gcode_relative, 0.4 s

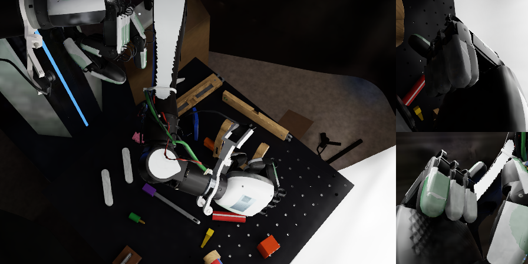R 328 -13 357, 39 32 -86, -42 -77 -48, 23, tips 39 96 69, 39 48 74, 24 75 5, 40 72 -8, 55 70 -20. L 533 83 102, -23 54 -81, 97 17 -17, 24, tips 17 -98 81, 18 -47 82, 14 -73 18, 31 -73 7, 48 -74 -3. Camera 647 -201 913, -28 30 -91, 73 68 0

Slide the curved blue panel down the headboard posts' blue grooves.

T1 G91 G1 X0.0 Y0.0 Z0.0 A0.0 B0.0 C0.0 S30.0
T2 G91 G1 X-7.2 Y-8.2 Z10.2 A3.2 B1.1 C-13.3 S22.1
